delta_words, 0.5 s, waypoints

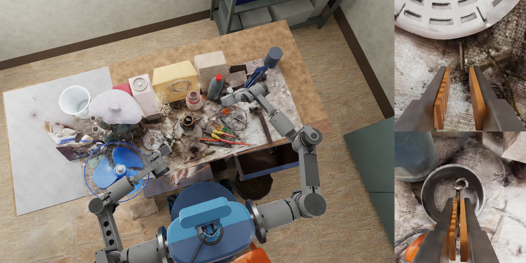R 179 1281 521, -18 91 38, 90 -1 45, 2. L -210 1333 205, -4 98 21, 88 -7 47, 15. Camera 1348, 0 97 24, 100 0 0

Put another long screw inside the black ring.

R close 2 L right 0 close 15
